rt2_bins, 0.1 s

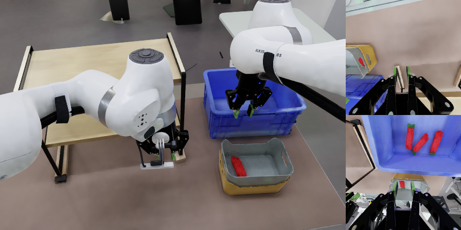R 483 -323 182, -5 5 -100, 0 -100 -5, 43. L 383 -66 155, -2 -10 -100, 10 99 -10, 32. Camera -69 -11 806, 68 -11 -73, -16 -99 0

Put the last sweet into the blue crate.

0 117 130 126 129 127 129 132 128 128 128 128 128 128 162
